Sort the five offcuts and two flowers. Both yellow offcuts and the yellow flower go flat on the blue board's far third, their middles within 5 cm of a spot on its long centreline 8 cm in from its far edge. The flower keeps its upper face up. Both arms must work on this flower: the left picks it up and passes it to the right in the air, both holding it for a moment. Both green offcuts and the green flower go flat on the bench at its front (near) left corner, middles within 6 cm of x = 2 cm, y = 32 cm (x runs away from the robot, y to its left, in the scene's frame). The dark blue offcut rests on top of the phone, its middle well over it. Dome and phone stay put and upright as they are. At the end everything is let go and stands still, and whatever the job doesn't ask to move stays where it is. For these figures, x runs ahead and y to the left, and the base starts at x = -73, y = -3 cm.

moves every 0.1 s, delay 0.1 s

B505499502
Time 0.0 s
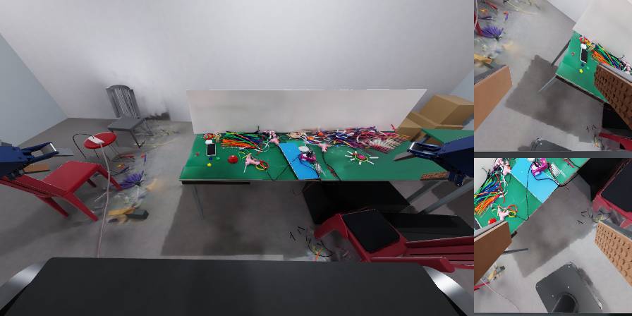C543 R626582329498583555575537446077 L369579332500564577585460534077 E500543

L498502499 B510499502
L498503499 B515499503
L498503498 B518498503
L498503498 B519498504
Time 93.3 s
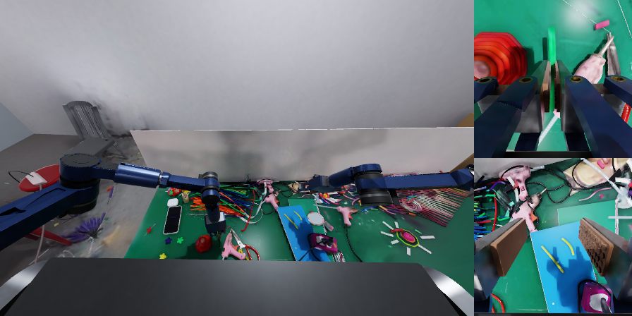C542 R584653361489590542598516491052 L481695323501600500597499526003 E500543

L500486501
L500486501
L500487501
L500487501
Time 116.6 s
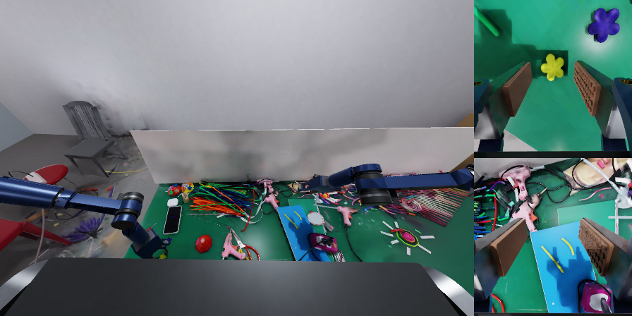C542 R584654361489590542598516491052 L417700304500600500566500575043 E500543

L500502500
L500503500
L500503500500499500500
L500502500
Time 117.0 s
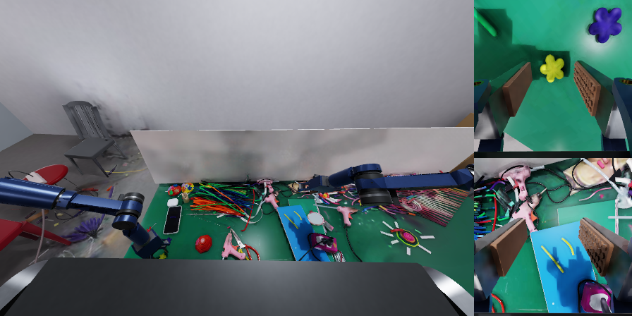C542 R584654361489590542598516491052 L417701304500600500565500576043 E500543

L500502500
hold
hold
hold
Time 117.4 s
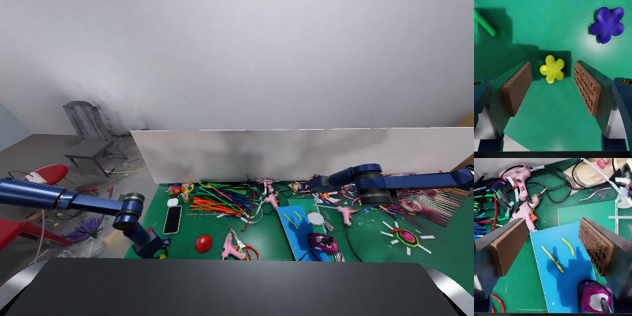C542 R584654361489590542598516491052 L417701304500600500565500576043 E500543

hold
L501504499500502500500
L502507498500504500500
L502506498
L501504499
L500504500
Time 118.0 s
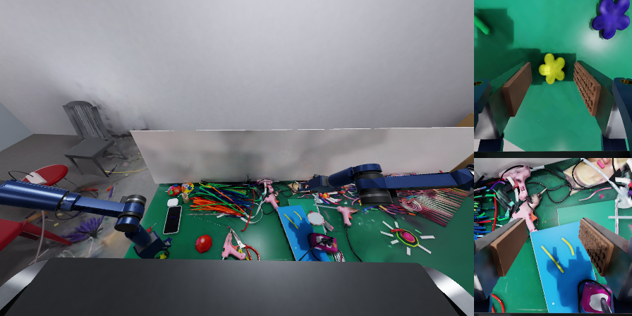C542 R584654361489590542598516491052 L417704303500600500567500574043 E500543

L500504500
L500502500500500500495
L500500500500500500495
L500500500500500500492
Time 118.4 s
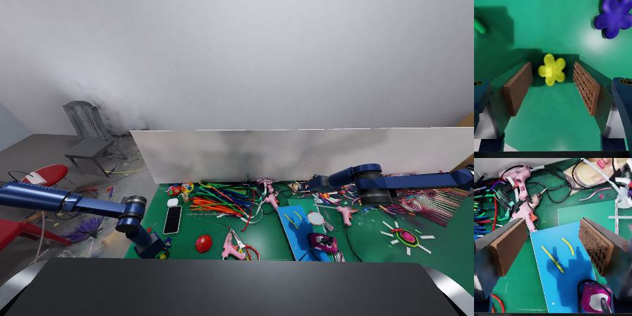C542 R584654361489590542598516491052 L417705303500600500567500574041 E500543

L500500500500500500492
L499500500500500500492
L500500500500500500492
L500500500500500500492
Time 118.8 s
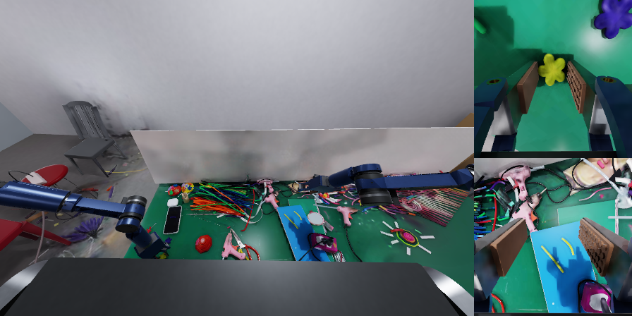C542 R584654361489590542598516491052 L418705303500600500567500574029 E500543

L500500500500500500492
L500500500500500500492
L500500500500500500495
L500500500500500500495
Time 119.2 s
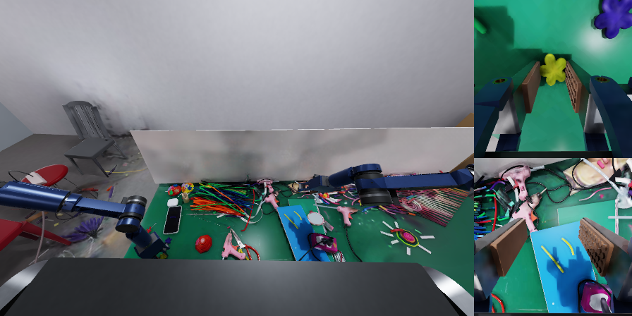C542 R584654361489590542598516491052 L417705303500600500567500574026 E500543

L500495500500500500506
L500489500
L502487499
L500487501
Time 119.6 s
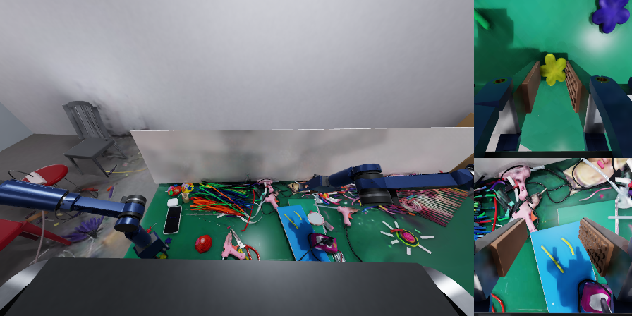C542 R584654361489590542598516491052 L418702303501600499568500573026 E500543

L500487501
L500487500
L500487500
L500487501
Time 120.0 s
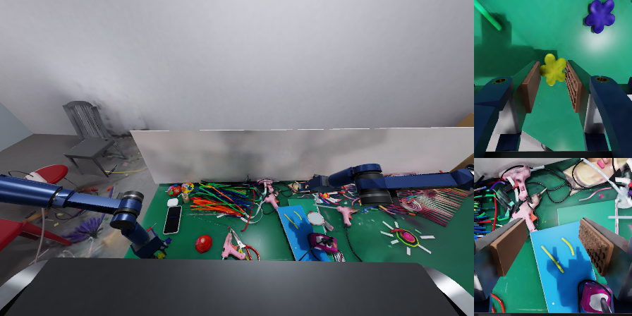C542 R584654361489590542598516491052 L418696303501600499568500573026 E500543

L500493501
hold
hold
hold
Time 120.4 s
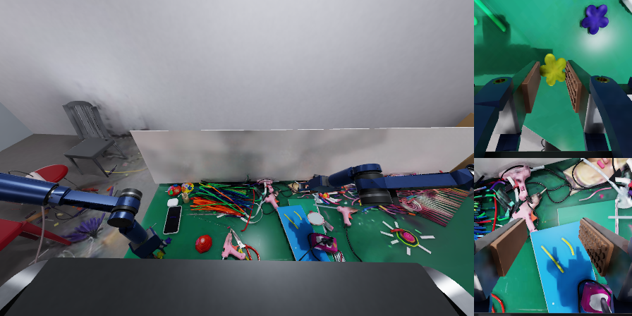C542 R584654361489590542598516491052 L418694303501600500568500573026 E500543

L501501500500499500500
L505501501499495499500
L511502502497489498500
L518503503495484498500
L525502505493481498500
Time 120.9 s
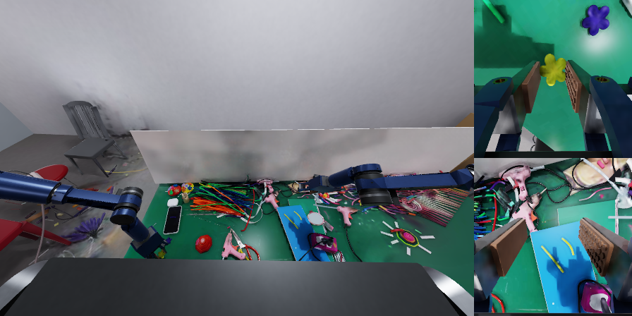C542 R584654361489590542598516491052 L420694303502600496558502581026 E500543

L531501507491477498500
L539498509490474497500
L546495511490472497500
L552492514489469497500
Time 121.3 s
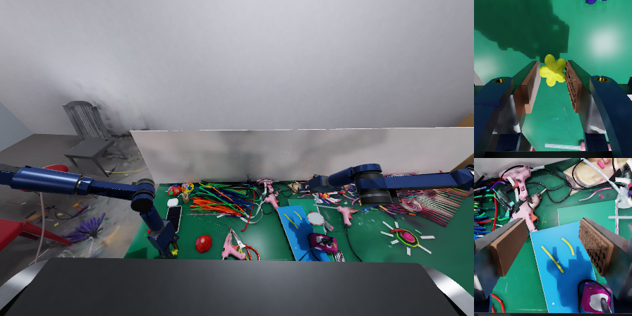C542 R584654361489590542598516491052 L435694306509598484524513596026 E500543

L558487517488469496500
L563482520487469496500
L566478522486468496500
L567474523485470495500
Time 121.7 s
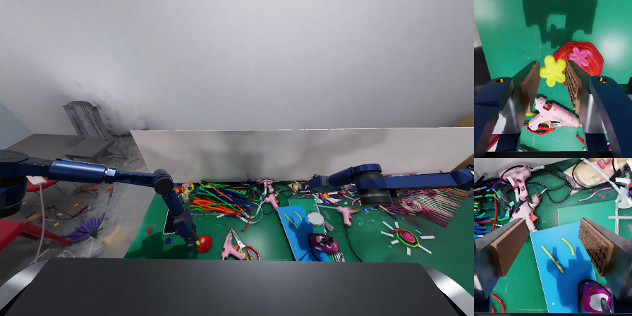C542 R584653361489590542598516491052 L461687314525593473478532592026 E500543

L567470524485471495500
L564469526486473495500
L559468525487476495500
L553469523487479496500
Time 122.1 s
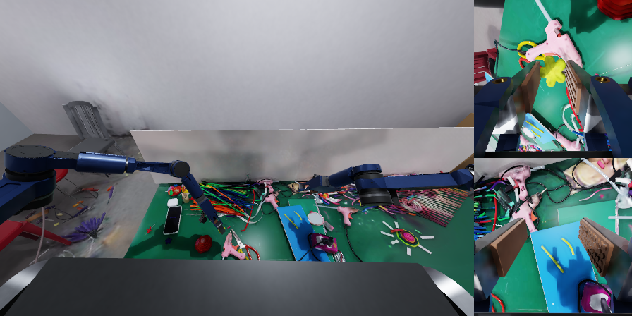C542 R584653361489590542598516491052 L489674324545584468446554564026 E500543

L547471520488483496500
L537476518491486497500
L526482513493489498500
L514490506496494498500
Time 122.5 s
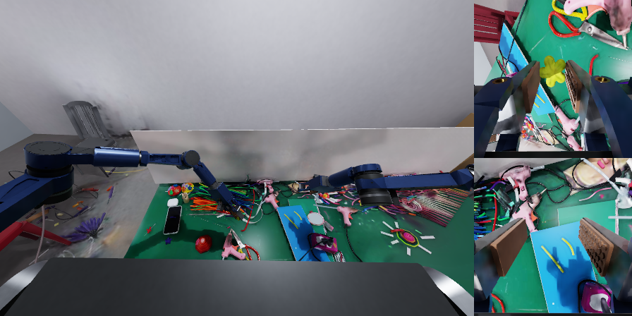C542 R584653361489590542598516491052 L507662332557576468435565539026 E500543

L505497502
hold
hold
hold
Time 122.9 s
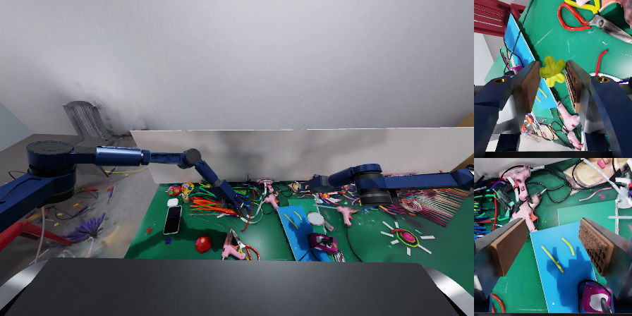C542 R584653361489590542598516491052 L510661333559574468435567536026 E500543

hold
R492502498501496500500
R471504493502486499500
R446507485503474498500
R425508476505464498500
R410505464508458498500
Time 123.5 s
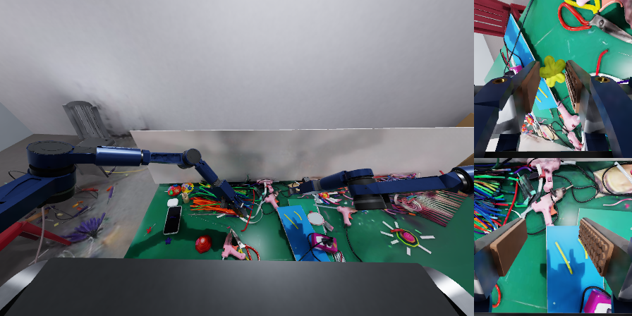C542 R567655357479588542597513521052 L510661333559574468435567536026 E500543

R407501456510457500500
R408497451510459502500
R420493451510465502500
R439491459509473503500
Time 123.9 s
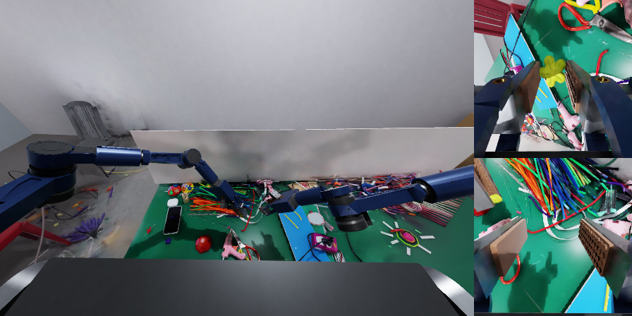C542 R529654339455582534565504576052 L510661333559574468435567536026 E500543

R464493474505484502500
R487498490502494501500
R497499498
hold
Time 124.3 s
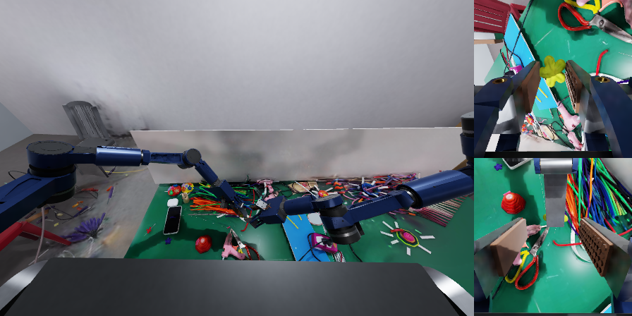C542 R515652330446579529548500588052 L510661333559574468435567536026 E500543

hold
hold
R497503503
R494506506
R495505506
